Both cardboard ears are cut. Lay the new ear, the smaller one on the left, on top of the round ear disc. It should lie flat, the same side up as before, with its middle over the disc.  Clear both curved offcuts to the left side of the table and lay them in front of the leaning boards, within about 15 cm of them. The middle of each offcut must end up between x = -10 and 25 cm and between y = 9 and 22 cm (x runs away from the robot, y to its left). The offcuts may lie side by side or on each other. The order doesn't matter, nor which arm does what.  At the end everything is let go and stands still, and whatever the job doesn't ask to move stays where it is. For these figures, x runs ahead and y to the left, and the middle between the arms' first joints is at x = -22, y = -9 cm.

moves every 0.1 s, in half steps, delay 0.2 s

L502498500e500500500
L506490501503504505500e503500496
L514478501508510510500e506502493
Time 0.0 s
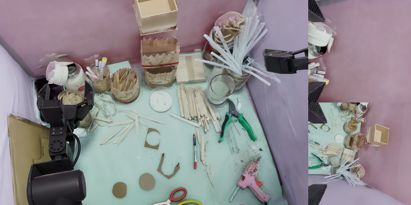C571 R556624320479584551593500537108e591570215 L434722347492527596600501508109e455719205

L525468499512514513500e509502487
L534466495513518517500e511502484
L546462493516524524500e514502482
L562466486515530528500e516502481
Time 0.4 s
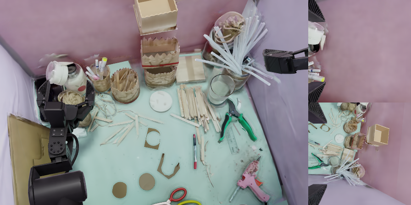C571 R556624320479584551593500537108e591570215 L437716348497520598600509501109e456719204

L578476477512536533500e519502479
L588490467506540540500e519502477
L599506457503542546500e519502475
L605528444498546549500e520500473
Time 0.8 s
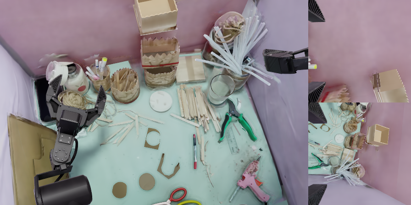C571 R556624320479584551593500537108e591570215 L451710344517512598592533479109e459719200

L610556431491548553500e522500472
L602580419484550558500e522500474
L591602406476550558500e522498474
L568620396469548561500e520498473
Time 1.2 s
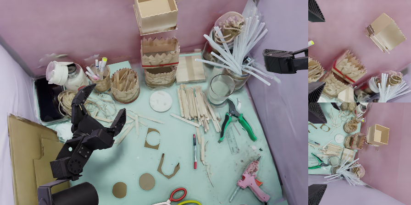C571 R556624320479584551593500537108e591570215 L475720330545532584555564447109e464719194

L546628385467544561500e520496473
L523628378463542560500e522496474
L499624373459538559500e519496475
L479608375460534557500e517496479
